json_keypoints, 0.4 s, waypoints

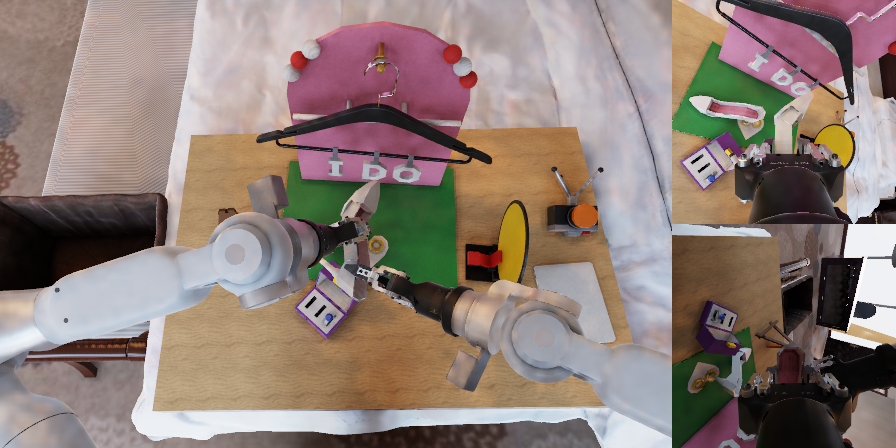R 408 44 354, 36 80 -49, -2 53 85, 41. L 480 49 343, 48 -39 -79, 24 -81 54, 39. Camera 167 26 1077, 40 8 -91, 14 -99 -2
{"right": {"points": [364.4, -51.3, 412.7, 408.3, 28.0, 328.4, 406.8, 60.3, 379.9]}, "left": {"points": [422.6, 95.5, 437.8, 486.9, 25.2, 359.2, 473.0, 72.5, 327.4]}}

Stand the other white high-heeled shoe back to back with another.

{"right": {"points": [366.2, -55.7, 412.9, 410.0, 25.0, 331.8, 410.7, 51.4, 373.3]}, "left": {"points": [384.8, 127.5, 500.7, 449.2, 56.9, 422.2, 435.0, 104.8, 390.0]}}
